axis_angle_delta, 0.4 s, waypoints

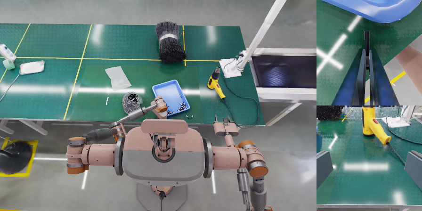R 375 -410 145, 94 1 -35, 0 -100 -1, 78. L 412 36 26, 0 0 -100, -74 -67 0, 3. Camera -189 6 1354, 47 3 -88, 3 -100 -1

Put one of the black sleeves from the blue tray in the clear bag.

left position: -0.4 0.3 3.8; rotation: -0.39 -0.91 0.14 0.5; gripper: 0.0
